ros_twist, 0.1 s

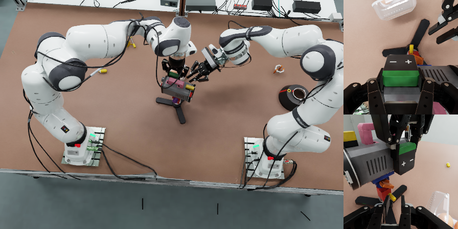R 347 -66 170, -43 78 -45, 87 48 0, 26. L 317 25 235, -12 6 -99, -31 -95 -2, 59. Camera -302 10 1276, 36 1 -93, 6 -100 1

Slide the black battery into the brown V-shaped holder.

right_twist: {linear: {x: 0.000, y: 0.000, z: 0.000}, angular: {x: 0.00, y: 0.00, z: 0.00}}
right_gripper: {position: 0.026}
left_twist: {linear: {x: -0.001, y: 0.001, z: -0.012}, angular: {x: 0.00, y: 0.00, z: 0.00}}
left_gripper: {position: 0.072}
